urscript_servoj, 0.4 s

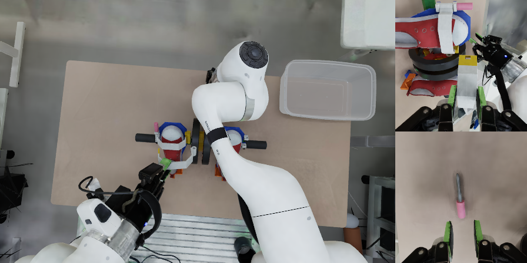R joints 53 41 -36 -78 38 112 83, 630 -20 64, -5 22 -97, -95 -32 -3, 29. L joints -3 -51 -37 -150 -37 149 -96, 374 88 298, 64 -34 -69, 73 0 68, 26. Camera 448 11 819, 5 0 -100, 8 -100 0
servoj([0.9188, 0.7202, -0.6223, -1.3632, 0.6667, 1.9569, 1.4515]) # right
rq_move(166) # right
servoj([-0.0552, -0.8976, -0.6531, -2.6245, -0.6545, 2.5962, -1.6745]) # left
rq_move(176) # left

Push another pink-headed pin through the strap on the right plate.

servoj([0.8890, 0.7634, -0.6119, -1.2992, 0.6707, 1.9154, 1.4803]) # right
servoj([-0.0314, -0.9139, -0.6795, -2.6125, -0.6415, 2.5686, -1.7188]) # left
rq_move(254) # left
